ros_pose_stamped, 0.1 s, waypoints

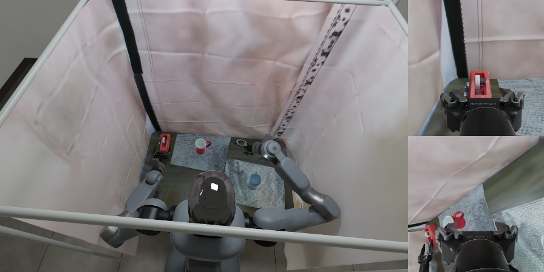R 500 -158 242, 45 40 -80, -33 -75 -57, 90. L 566 340 69, 95 4 -32, 4 -100 0, 89. Camera -187 18 1431, 53 3 -85, 8 -100 2
right_pose: {position: {x: 0.5004, y: -0.1580, z: 0.2423}, orientation: {x: -0.919, y: 0.232, z: -0.178, w: 0.263}}
right_gripper: {position: 0.0903}
left_pose: {position: {x: 0.5662, y: 0.3397, z: 0.0690}, orientation: {x: -0.813, y: -0.015, z: -0.581, w: 0.011}}
left_gripper: {position: 0.0893}

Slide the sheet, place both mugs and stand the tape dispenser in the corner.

right_pose: {position: {x: 0.5005, y: -0.1581, z: 0.2423}, orientation: {x: -0.921, y: 0.232, z: -0.176, w: 0.257}}
right_gripper: {position: 0.0898}
left_pose: {position: {x: 0.5483, y: 0.3382, z: 0.0850}, orientation: {x: -0.820, y: -0.011, z: -0.572, w: 0.011}}
left_gripper: {position: 0.0902}
